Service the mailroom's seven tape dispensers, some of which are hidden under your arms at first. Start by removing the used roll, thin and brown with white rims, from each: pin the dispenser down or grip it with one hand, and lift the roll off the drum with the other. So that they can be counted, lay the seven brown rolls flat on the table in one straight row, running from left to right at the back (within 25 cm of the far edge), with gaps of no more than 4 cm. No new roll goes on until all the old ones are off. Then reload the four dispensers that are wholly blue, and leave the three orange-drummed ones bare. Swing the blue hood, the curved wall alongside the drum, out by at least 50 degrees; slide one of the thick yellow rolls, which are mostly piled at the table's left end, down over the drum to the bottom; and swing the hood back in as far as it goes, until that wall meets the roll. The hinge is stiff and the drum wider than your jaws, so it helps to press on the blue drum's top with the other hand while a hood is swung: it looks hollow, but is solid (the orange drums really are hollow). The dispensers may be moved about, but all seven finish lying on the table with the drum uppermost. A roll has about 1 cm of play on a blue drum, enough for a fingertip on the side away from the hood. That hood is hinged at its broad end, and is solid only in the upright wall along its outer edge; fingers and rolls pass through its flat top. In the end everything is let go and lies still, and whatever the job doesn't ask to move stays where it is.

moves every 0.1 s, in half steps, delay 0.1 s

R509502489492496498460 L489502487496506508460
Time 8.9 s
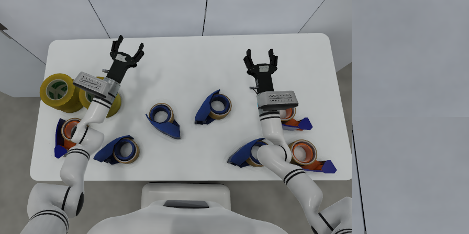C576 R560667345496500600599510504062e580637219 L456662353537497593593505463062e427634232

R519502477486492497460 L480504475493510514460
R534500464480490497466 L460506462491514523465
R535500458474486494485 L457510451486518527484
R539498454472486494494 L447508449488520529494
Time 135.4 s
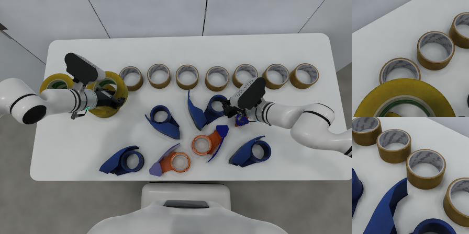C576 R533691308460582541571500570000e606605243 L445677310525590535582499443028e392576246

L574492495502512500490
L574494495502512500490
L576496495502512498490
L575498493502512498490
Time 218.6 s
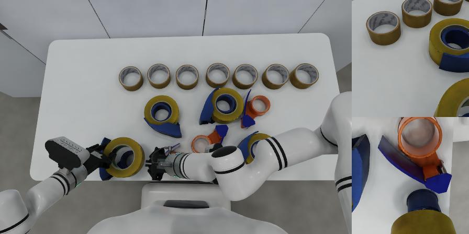C576 R470674255442581506490500400000e568600267 L437684268525584548588500453028e381582202

R506500498 L514504495500508500490
R506500498500500498500 L514502495500508500490
R504500498 L510500499
L506498502e500504492
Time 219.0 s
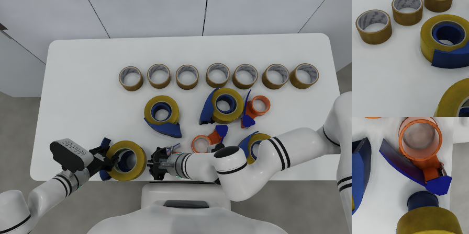C576 R471674255443582506490501400000e569600267 L439686266527585546586500449028e381582203

L504496502e501504490
hold
hold
L502498504
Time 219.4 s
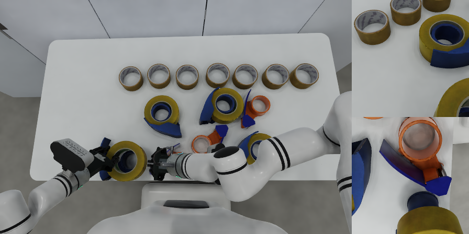C576 R471674255443582506490501400000e569600267 L439685266527584546586500448028e381583202

L502498502
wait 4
L502514502
L502530504
L500536500
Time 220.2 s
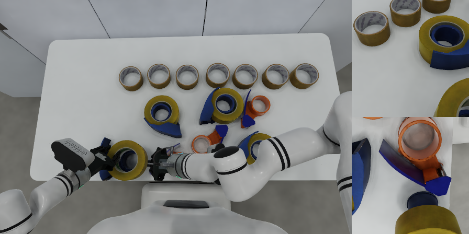C576 R471674255443582506490501400000e569600267 L439687266528584546586500448028e381585202

L500532500
L500534500
L498540500
L496540502
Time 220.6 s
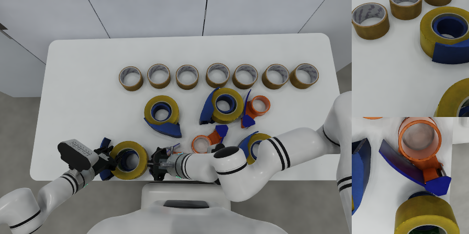C576 R471674255443582506490501400000e569600267 L439694267528584546586500448028e382591201

L494540504
L494536504e510528493
L498532500e511528491
L500518500500498498514
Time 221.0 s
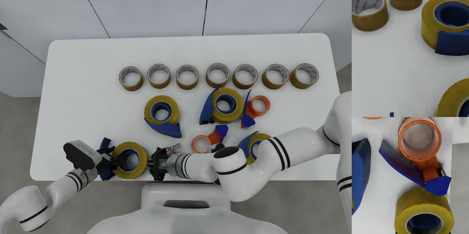C576 R471674255443582506490501400000e569600267 L438701267528584546585501448028e384596201

L498508498500500500508
L498504498500500500506
L496504496
L496490496
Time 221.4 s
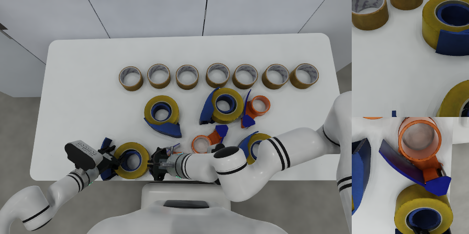C576 R471674255443582506490501400000e569600267 L439702268529584547585500448036e384598200

L496476496
L496460498
L492454498
L492472500
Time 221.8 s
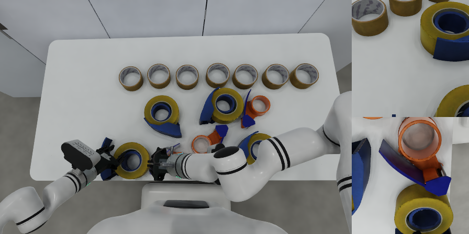C576 R471674255443582506490501400000e569600267 L439696267529583547585499448036e383594200

L492494498
L492504498
L494502498
L494502498
L494504498
L496502498
L496502498
hold
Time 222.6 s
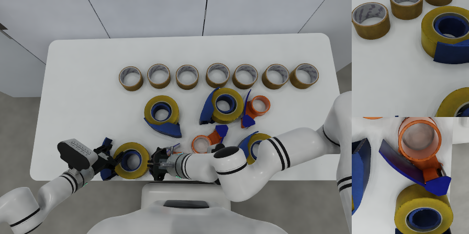C576 R471674255443582506490501400000e568600267 L439694267528584547585500448036e382591201

hold
hold
R490502499504492500500 L496484504492496498464
R478504501508486498500 L492466507484492495464
R466512502514480499500 L511446521480494495478
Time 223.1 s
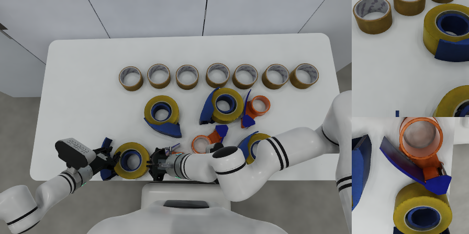C576 R470674255443582505494503400000e567599267 L438692267528586543587496451013e382587205

R458516501518476499500 L527442522476494493500
R460526502520474497500 L526444532479494491500
R462532504522472497500 L510452539478492493500e528408592
R468538504520472497500 L474472538478492493500
